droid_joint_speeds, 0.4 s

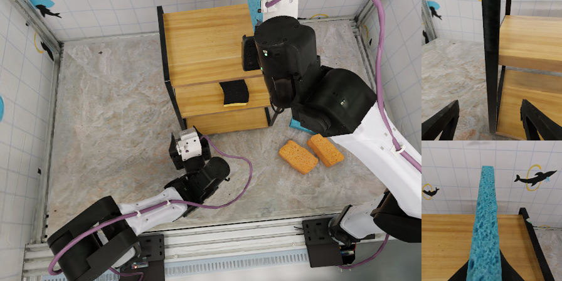R joints 46 97 117 -45 40 16, 390 -67 449, 95 3 -32, 4 -100 2, 7. L joints -59 93 33 25 -68 -33, 302 117 137, 95 22 -21, 23 -97 1, 61. Camera 28 58 873, 32 -2 -95, -9 -100 -1

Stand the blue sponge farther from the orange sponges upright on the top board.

[0.00, 0.00, 0.01, 0.00, -0.01, 0.01, 0.97, 0.00, 0.00, 0.00, 0.01, 0.00, 0.01, 0.37]
